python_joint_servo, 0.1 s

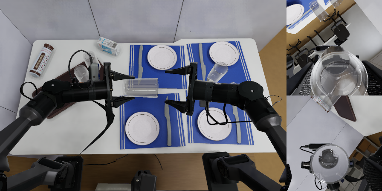R joints 4 66 -41 76 58 32, 239 -90 306, 30 89 -34, -77 2 -63, 93. L joints -19 74 -44 -86 54 -27, 242 37 302, 19 -94 -30, 79 -3 62, 59. Camera -1 1 863, 36 -1 -93, -2 -100 0
right.servo_j([0.074, 1.159, -0.724, 1.331, 1.019, 0.567])
right.gripper.move(0.093)
left.servo_j([-0.324, 1.291, -0.765, -1.500, 0.946, -0.476])
left.gripper.move(0.059)

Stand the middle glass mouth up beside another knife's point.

right.servo_j([0.101, 1.171, -0.719, 1.356, 0.999, 0.551])
left.servo_j([-0.324, 1.288, -0.771, -1.504, 0.957, -0.479])
left.gripper.move(0.018)
